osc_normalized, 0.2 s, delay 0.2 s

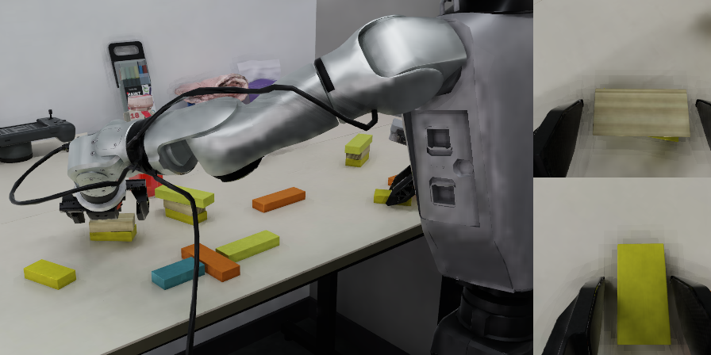R 225 -136 12, 55 43 -71, 60 -80 -2, 41. L 386 272 32, 59 -40 -70, -55 -83 1, 74. Camera -393 630 386, 73 -60 -34, -63 -77 0

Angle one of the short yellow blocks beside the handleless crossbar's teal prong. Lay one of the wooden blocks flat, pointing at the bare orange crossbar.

[0.003, -0.006, -0.006, -0.020, -0.002, 0.000, 1.00, 0.001, -0.003, 0.000, -0.002, 0.000, -0.006, 0.52]
